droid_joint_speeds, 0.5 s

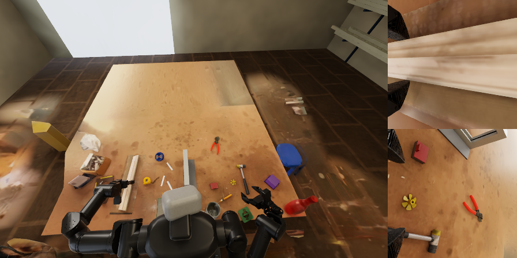R joints 31 -7 -59 -138 -2 43 78, 270 -441 186, 76 32 -56, 37 -93 -3, 92. L joints -12 78 -31 -93 -96 -36 -10, 448 486 17, 50 -3 -87, 6 100 0, 58. Camera -49 -51 1307, 63 -3 -78, -6 -100 -1

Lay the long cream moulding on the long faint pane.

[0.00, 0.00, 0.00, 0.00, 0.00, 0.00, 0.00, 0.00, -0.01, -0.02, 0.01, 0.01, -0.02, -0.02, -0.01, 0.16]
